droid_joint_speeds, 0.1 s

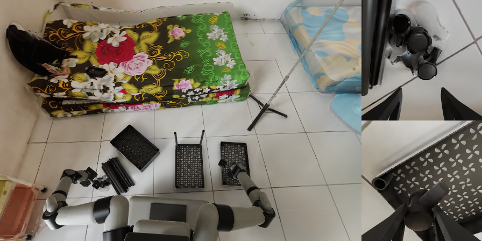R joints -29 62 -53 -86 4 33 -43, 373 -393 87, 0 1 -100, 87 -49 0, 32. L joints -6 78 -28 -77 -44 -37 -35, 282 513 87, 2 -2 -100, -87 50 -3, 46. Camera 43 -50 1379, 49 1 -87, 6 -100 2

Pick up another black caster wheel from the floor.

[0.00, 0.00, 0.00, 0.00, 0.00, 0.00, 0.00, 1.00, 0.00, -0.04, 0.04, 0.05, -0.05, -0.04, 0.00, 0.48]
